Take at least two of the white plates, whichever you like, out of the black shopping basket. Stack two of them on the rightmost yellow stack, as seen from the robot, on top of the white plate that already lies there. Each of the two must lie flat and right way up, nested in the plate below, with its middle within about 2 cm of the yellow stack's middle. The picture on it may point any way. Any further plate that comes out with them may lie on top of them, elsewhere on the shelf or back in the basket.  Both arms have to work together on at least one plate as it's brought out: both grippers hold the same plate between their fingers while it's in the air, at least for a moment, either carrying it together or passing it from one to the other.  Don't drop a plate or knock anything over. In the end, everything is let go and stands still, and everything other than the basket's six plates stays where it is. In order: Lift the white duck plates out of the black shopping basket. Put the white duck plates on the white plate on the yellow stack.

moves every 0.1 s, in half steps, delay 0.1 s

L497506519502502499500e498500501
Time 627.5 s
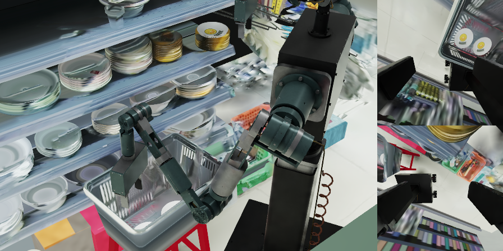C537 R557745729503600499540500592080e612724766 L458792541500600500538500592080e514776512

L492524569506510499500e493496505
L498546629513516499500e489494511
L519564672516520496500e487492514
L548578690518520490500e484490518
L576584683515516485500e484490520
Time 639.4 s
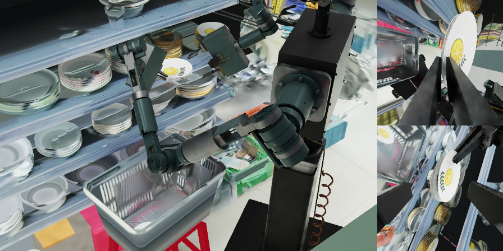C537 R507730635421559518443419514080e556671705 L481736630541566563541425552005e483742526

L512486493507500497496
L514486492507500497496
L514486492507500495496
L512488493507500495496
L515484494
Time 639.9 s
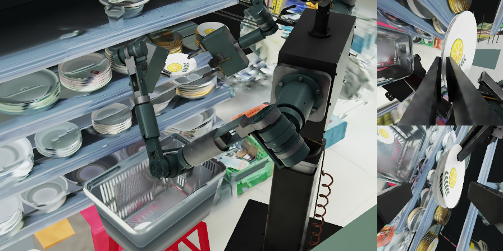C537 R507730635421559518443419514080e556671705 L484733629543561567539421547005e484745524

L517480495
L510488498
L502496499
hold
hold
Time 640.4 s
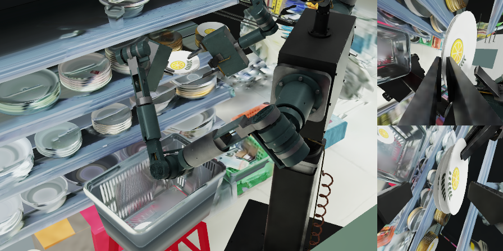C537 R507730635421559518443419514080e556671705 L487730628544559568538419546005e484745524

hold
R500500500500500500460
R500500500500500500460
R500500500500500500460
R500500500500500500460
R500500500500500500472
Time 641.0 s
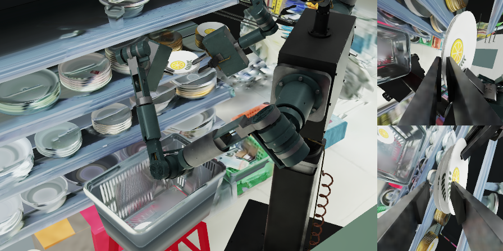C537 R507730635421559518443419513022e556671705 L487730628544559568538419546006e484745524

R500500500500500500486 L500500500500500500494
R500500500502500499491 L500500500500500500493
R500500500500500500491 L500500500500500500493
R500500500500500500492 L500500500500500500493
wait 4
L500500500500500500523
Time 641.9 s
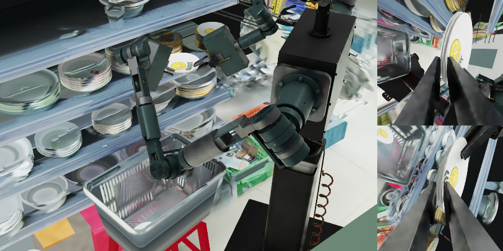C537 R507730636421559519443419514009e556671705 L487730628544559568537419546008e484745524

L500500500500500500523
R500500500500500500494 L500500500500500500509
R500500500500500500494
R500500500498500501494
hold
L498496494500500500520
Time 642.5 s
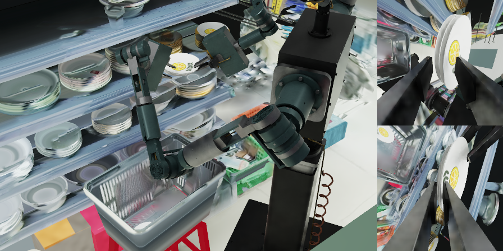C537 R507730636421559519442419513007e556671705 L487730628544559568537419546030e484745523

L493492490500500500520
L489486485500500500515
L488482483500500500510
L488480481
L488480481
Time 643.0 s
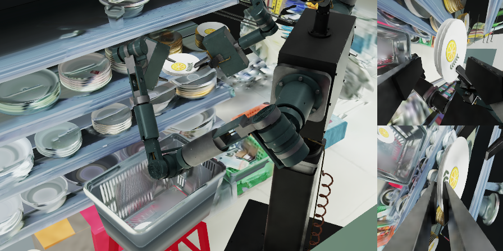C537 R507730636421559519442419513007e556671706 L485726624544558568538419545059e483744522

L488482481
L489484485
L494490492
hold
hold
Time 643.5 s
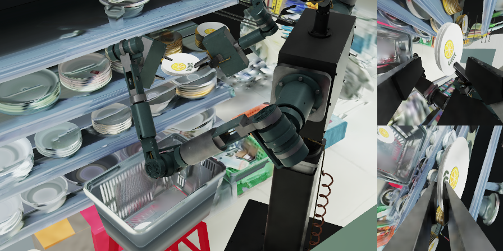C537 R507730636421559519442419513006e556671706 L483723621544558568538419545059e481741521

hold
R497502529502508499495e505494513
R494508609504528498495e522478547
R502512704503552497495e549462590
R525508774501572497495e578452621
R564502803500584500495e601450631
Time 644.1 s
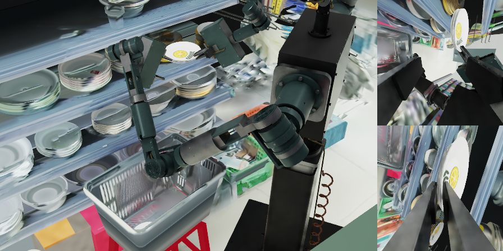C537 R508732666431560540447420528006e564666718 L483723621544559568538419545059e481741521

R600500792500586500495e615458623
R622500746498580501495e616470605
R615500679496566502495e601480579
R579502603496540502495e568490547
R532500539498514501495e529496518
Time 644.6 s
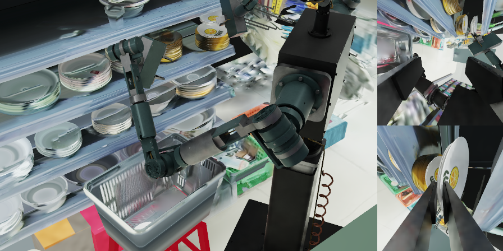C537 R533733726470561573475421556006e589657744 L483723621544559568538419545059e481741521

R506500508
hold
hold
hold
R498512501503500501495
R496522502506500504495
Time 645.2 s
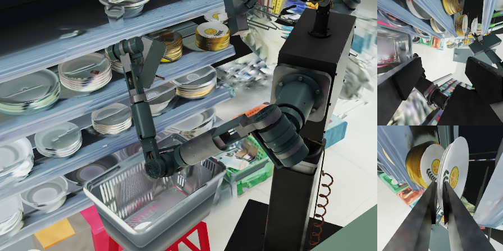C537 R537734731474562574479421558006e592657747 L483723621544559568538419545059e481741521

R497528503508500503495
R497528503508500503495
R497528503506500504495e474500481
R498518501e486492482
R494512507503500501495
